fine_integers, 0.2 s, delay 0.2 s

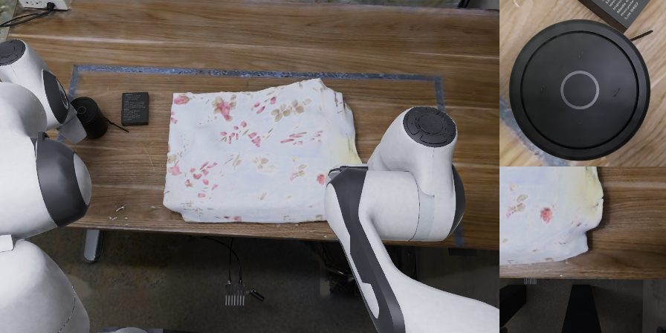R 320 -251 298, -3 -1 -100, 0 -100 1, 78. L 545 450 116, 0 0 -100, -73 -69 0, 78. Camera 59 -17 1115, 35 1 -93, 3 -100 1
32040,-25055,29807,31314,-23,-402,7788,54529,45015,11589,28842,-12404,32,7776

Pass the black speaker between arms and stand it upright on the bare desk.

32038,-25055,29805,31314,-23,-403,7788,55892,43879,8987,28814,-12466,18,7776
